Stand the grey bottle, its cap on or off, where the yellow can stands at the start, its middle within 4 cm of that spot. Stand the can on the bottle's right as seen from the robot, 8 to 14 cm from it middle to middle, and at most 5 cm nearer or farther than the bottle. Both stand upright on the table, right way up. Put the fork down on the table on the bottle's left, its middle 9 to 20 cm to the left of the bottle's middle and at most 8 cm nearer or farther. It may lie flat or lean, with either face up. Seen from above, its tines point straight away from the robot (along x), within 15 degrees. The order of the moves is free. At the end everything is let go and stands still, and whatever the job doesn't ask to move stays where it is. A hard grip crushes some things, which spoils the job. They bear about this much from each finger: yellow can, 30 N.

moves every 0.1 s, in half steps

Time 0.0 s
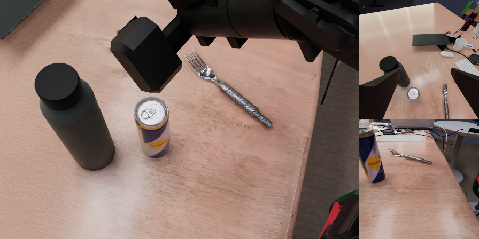C566 R493596326438562547561501579086

R507512502499500496465
R514524503496502495466
R531552508492502490481
R543572512488504485500
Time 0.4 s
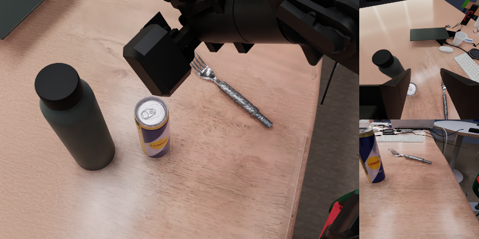C566 R497604327442568545562501578051

R557594516484504480500
R564604517484504478500
R566610517481504477500
R564608517481504477500
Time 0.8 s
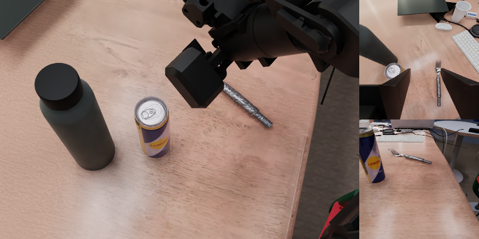C566 R510624330455581538565501576051

R564608519481506477500
R566612518479506478500
R564608517480506480500
R564606517480504480500
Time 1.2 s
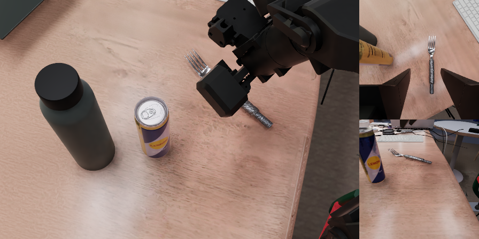C566 R523646334469591527569502573051

R554590514483504483500
R545574511486502486500
R527548509492502490500
R517532505495502493500
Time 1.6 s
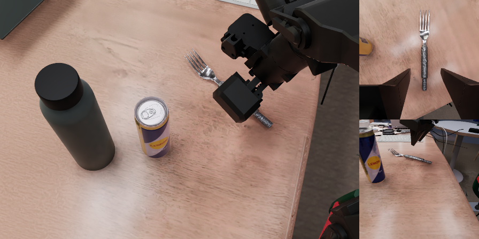C566 R531660335478596519570502571051

R507514502
R503504501
hold
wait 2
R495514504
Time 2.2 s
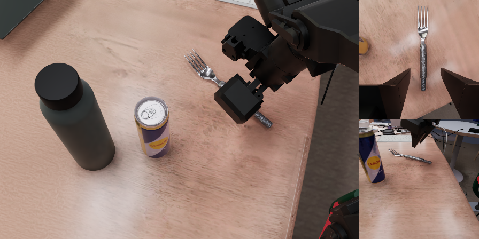C566 R532661336479596519570502571051

R490530508
R484552510
R482564515
R486554514
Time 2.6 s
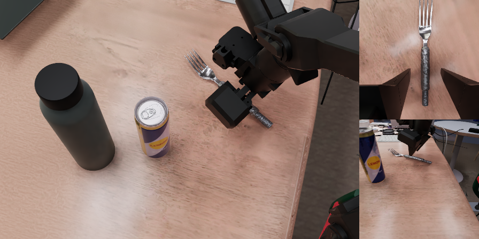C566 R529671338478596519570502571051

R491538510
R495524504
R497518503
R498510501500498500460
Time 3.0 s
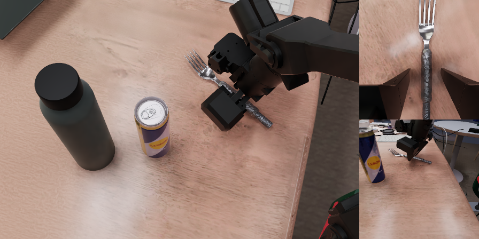C566 R528676339478596519570502571044

R498504501500498500460
R500500500500498500463
R500500500500500500483
R500500500500500500485
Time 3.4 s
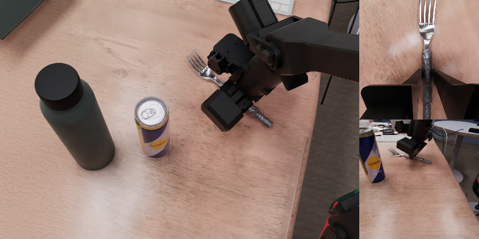C566 R528676339478596519570502572016

R500500500500500500485
R500500500500500500485
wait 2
R502490495
R502482489
R505476462
R510478435
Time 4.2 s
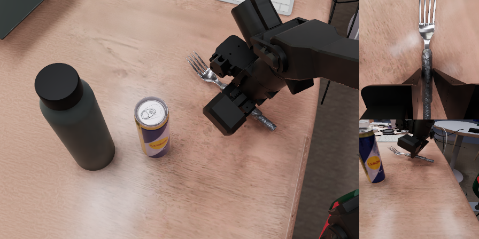C566 R529673334478596519569502572016

R517486400500496500490
R517490383500492500490
R514500374500482500490
R509502373500476500490
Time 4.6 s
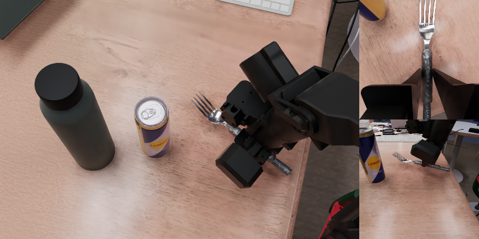C566 R531671311476596517563502578016

R496502382500462500490
R482502392500452500490
R454500415500456500490
R432500431500462500490
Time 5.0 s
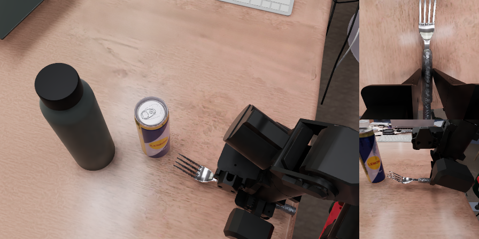C566 R526671291473596509537502593016

R403496450501482502490
R383494460
R373494467502514499490
R373496472500524500490
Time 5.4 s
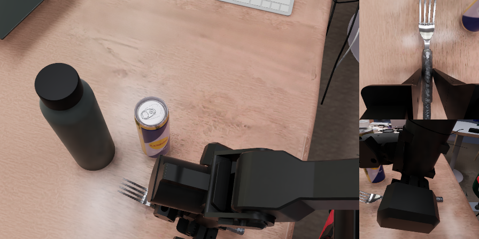C566 R503670283473596510537501593016

R377498479500530500490
R383498483501532502490
R403502486501530502490
R423506488500526500490
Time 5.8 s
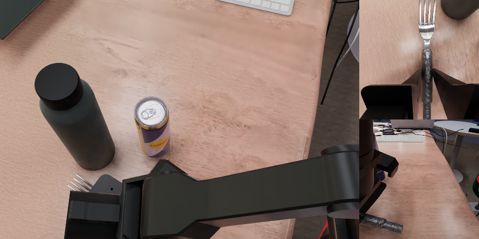C566 R482671279476596516556500583016

R452508492500516500490
R471508496500510500490
R489506498
R494500500
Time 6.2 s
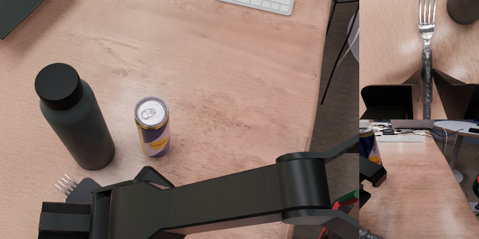C566 R477673279477596517561500580016

hold
hold
R500510500
R500522500
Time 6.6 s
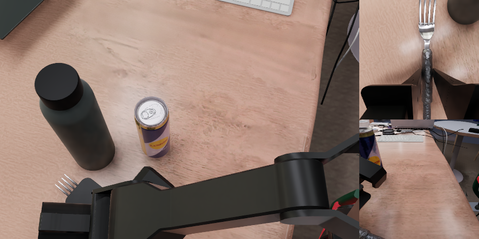C566 R477674279477596517561500580016

R502522499
R501516497
R501506497502500499529
R500502500502500499529
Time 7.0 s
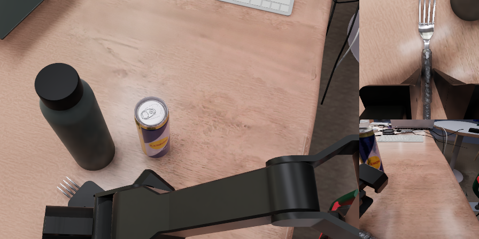C566 R477676278477596518561499580029

R500500500500500500525
hold
hold
hold
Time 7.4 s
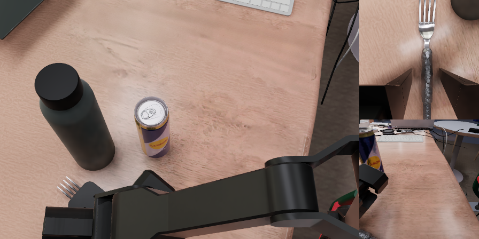C566 R477676278478596518561499579044

hold
R504488499
R508478499501500502500
R524456515507498508500
R539442526512496515500
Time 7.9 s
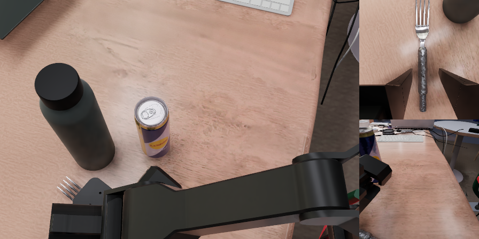C566 R479672279475595519561500580044

R556436548517494524500
R567438561521492529500
R570436564522492530540
R571430561521490529540
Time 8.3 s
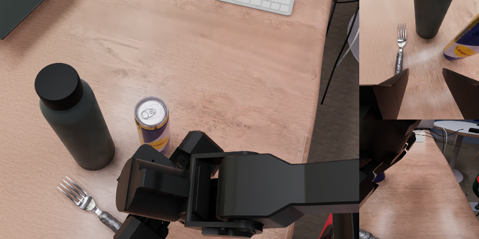C566 R493657291455584530556500583068

R561426563519492529528
R554428566518492527506
R538440558515494522500
R527450550513496519500
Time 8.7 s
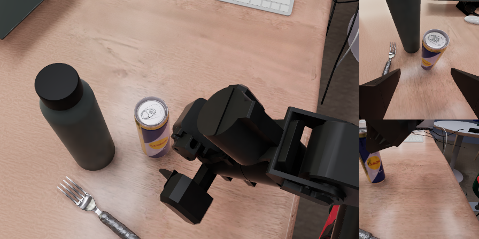C566 R502644304439571536552500586086

R514470533507498514500
R508482523505498509500
R503492509
R501496504
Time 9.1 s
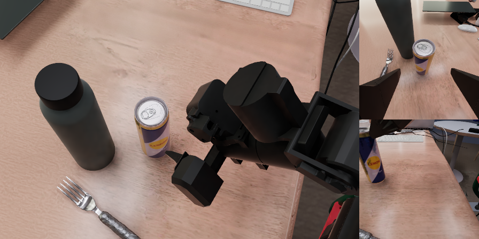C566 R504640308435566538551501586086

hold
hold
R489506504
R478516510
R461536521
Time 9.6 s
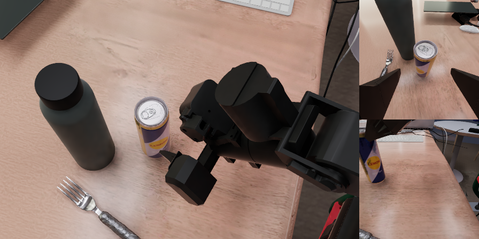C566 R500643309435566537551501586086

R449548529
R453546528
R461538523
R474526516500502500495
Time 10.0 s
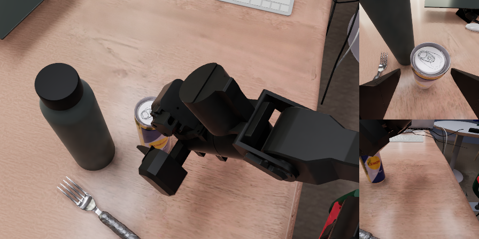C566 R492651314435566538551501586084

R483518511500500500495
R493510505500500500490
R497504503500500500490
R500502500500500500490
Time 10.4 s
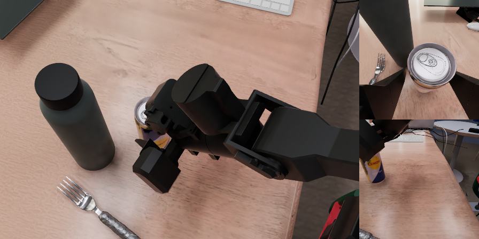C566 R490653315435566538551501586067

R500502500500500500490
R500502500500500500490
R500500500500500500490
R500500500500500500495
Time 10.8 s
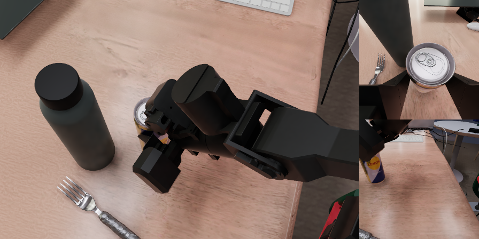C566 R490653315435566538551501586051

R500500500500500500490
R500500500500500500495
R503490503500502500490
R505480507501502502490
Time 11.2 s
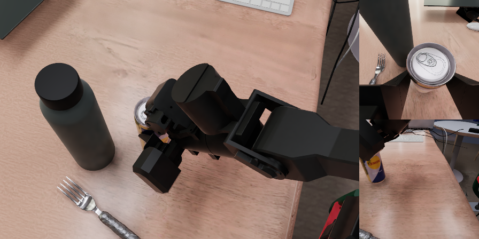C566 R491652315436566538552501586049

R519472529501510502495
R533472550500518500490
R549482570500528500495
R557492581500532500495
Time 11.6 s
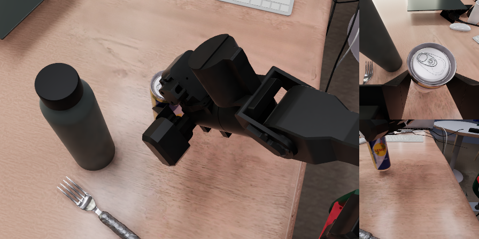C566 R498648326441566547563501577048

R553498576500530500495
R543498565500526500505
R527506539500516500500
R515508522501508502500
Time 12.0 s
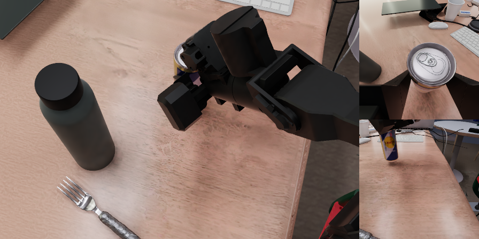C566 R506648337449566556574501567048

R505508509
R501504504
hold
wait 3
R500510500
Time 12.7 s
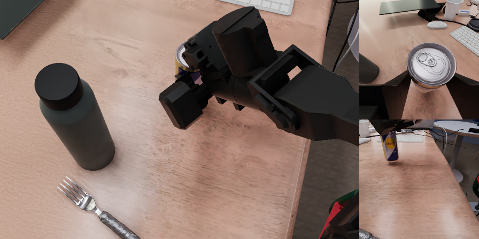C566 R506649338449566556575501566048

R500520500
R500522500499502498500
R500514500
R499508498499500498538
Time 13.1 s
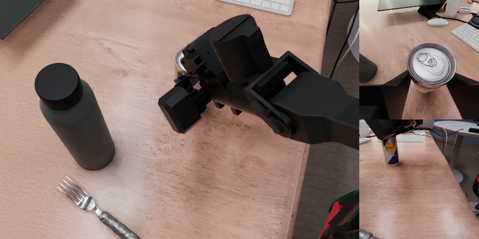C566 R506652338450566556575501566054

R502502499500500500538
R502500499500500500525
hold
hold
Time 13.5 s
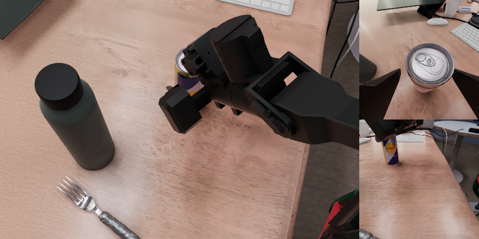C566 R506653338450566556575501566085

hold
hold
R507492491
R513484483
R525472457506502506500
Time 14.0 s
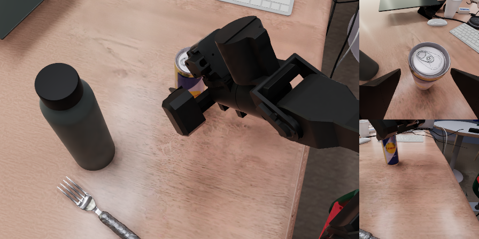C566 R508650335449565557575501566085

R532462437512504510500
R518458415519494518500
R499454404525484523500
R469452409523468523500
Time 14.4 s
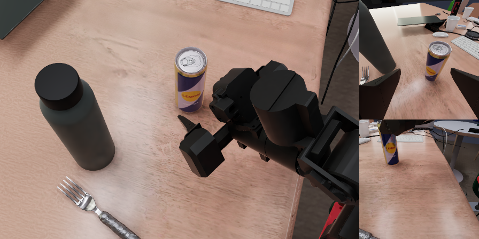C566 R509641318438549561570501571085

R448448417518458521500
R423452434512454517500
R409456448509456514500
R414466468506468511500
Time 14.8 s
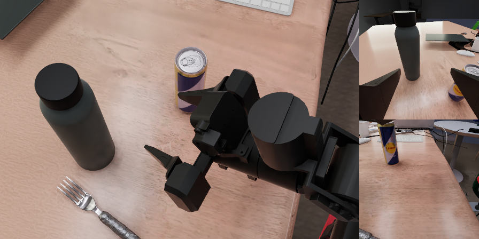C566 R494632306417536543547501588085

R422476477505476507500
R445488490503486503500
R466492495501492502500
R485498499
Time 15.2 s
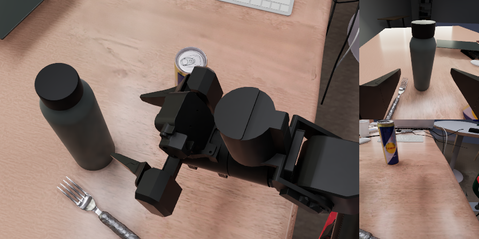C566 R484629304413534536538501592085

R496500499
hold
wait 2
R489504504
R479506508
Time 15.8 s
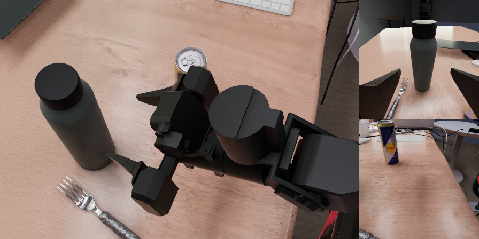C566 R483629305413534536538501592085

R457512516
R439518524
R432522529
R434522528
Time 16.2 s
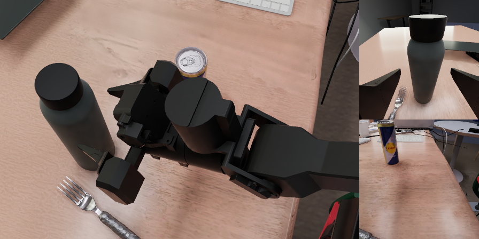C566 R471633309413534535538501593085

R446518522
R457514518
R472510510
R479506508
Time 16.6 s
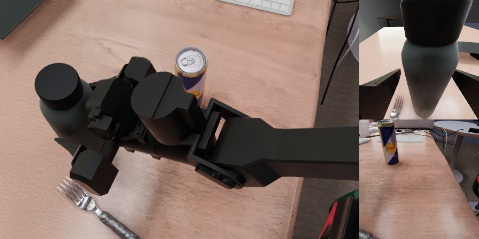C566 R464636312413534535538501593085

R491504503500500500460
R496502501501500502460
R497502499500498500460
R500502500500500500460
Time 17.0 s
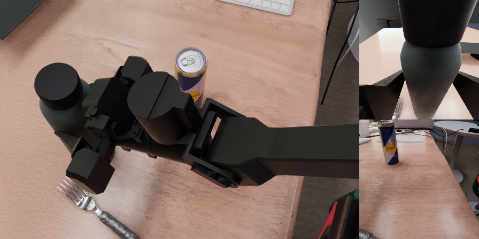C566 R463636313413533535538501593068

R500498500500500500460
R500502500501500497460
hold
hold
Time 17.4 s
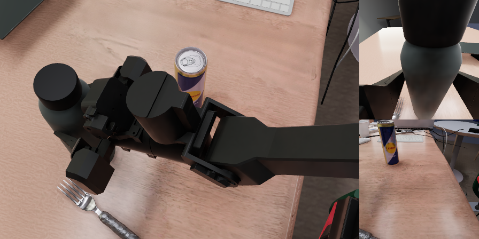C566 R462636313413534535538501593068

hold
hold
R504490501
R507482502500502500490
R534476505500506500490
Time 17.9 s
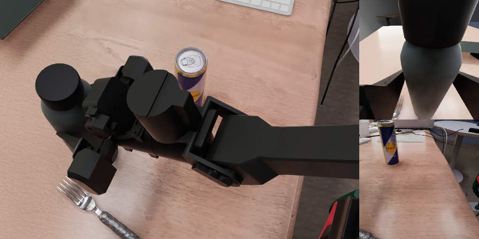C566 R464636313414536536538500592068

R556468507501508502490
R582474509501512504490
R595482510501516504490
R589490510501516502490
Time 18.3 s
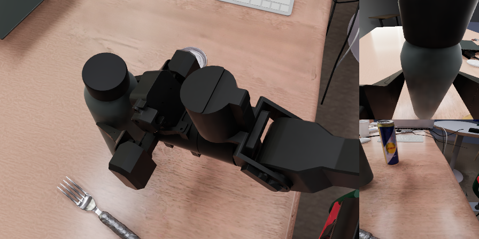C566 R481632315417535543546500589068

R576492509501512502490
R546496504501508504490
R525504504
R506500500
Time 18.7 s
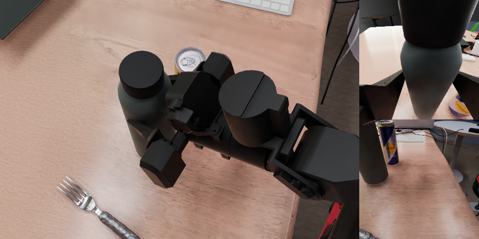C566 R490634316419535548551500586068

R503494503
R498490501
R500492500
R500492500
